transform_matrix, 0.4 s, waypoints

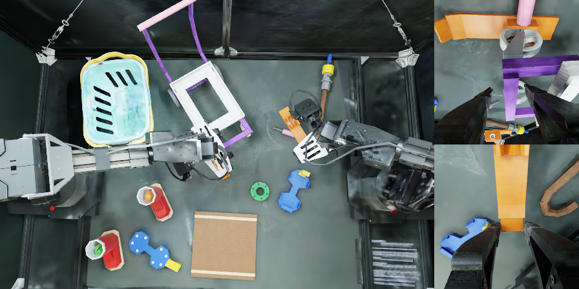R 108 -249 89, 0 1 -100, 51 -86 0, 25. L 114 -1 81, 17 -31 -94, 86 52 -2, 35. Camera 3 7 866, 15 2 -99, 1 -100 -1
right matrix: 0.862 0.506 0.003 0.108 0.506 -0.862 0.007 -0.249 0.006 -0.004 -1.000 0.089; gripper: 0.025
left matrix: -0.489 0.857 0.165 0.114 0.800 0.516 -0.307 -0.001 -0.348 -0.018 -0.937 0.081; gripper: 0.035

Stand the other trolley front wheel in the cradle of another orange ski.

right matrix: 0.862 0.507 0.004 0.108 0.506 -0.862 0.006 -0.249 0.006 -0.003 -1.000 0.089; gripper: 0.000
left matrix: -0.499 0.851 0.162 0.114 0.797 0.524 -0.299 0.003 -0.340 -0.020 -0.940 0.077; gripper: 0.036
